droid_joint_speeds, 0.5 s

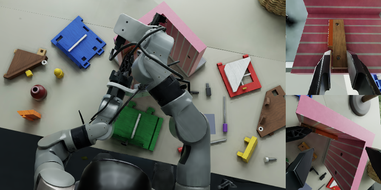R joints -112 -13 65 49 15 62 58, 415 21 225, 51 19 -84, 85 -29 45, 83. L joints -32 29 -52 -12 58 51 -7, 391 62 128, 99 -15 -2, -2 0 -100, 22. Camera 77 -32 936, 25 5 -97, 20 -98 0

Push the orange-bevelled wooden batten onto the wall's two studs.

[0.00, 0.00, 0.00, 0.00, 0.00, 0.00, 0.00, 0.00, 0.01, 0.01, 0.01, -0.01, -0.02, -0.02, 0.02, 0.31]
